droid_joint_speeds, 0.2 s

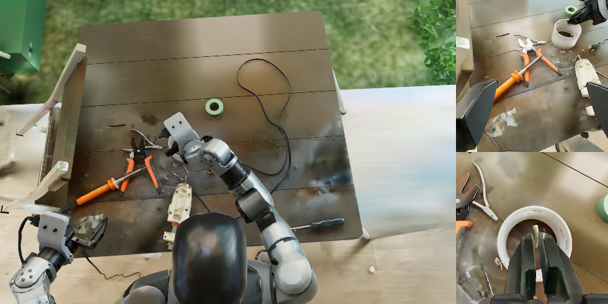R joints -89 7 14 35 53 75 -32, 368 103 78, 54 34 -77, 54 -84 1, 4. L joints 60 56 109 -31 -84 62 -47, 151 287 211, 78 -29 -55, -33 -94 2, 82. Camera 33 -22 976, 31 1 -95, -2 -100 -1

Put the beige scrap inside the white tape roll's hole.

[0.30, -0.01, 0.21, -0.18, -0.06, -0.13, 0.08, 1.00, 0.00, 0.00, 0.00, 0.00, 0.00, 0.00, 0.00, 0.00]
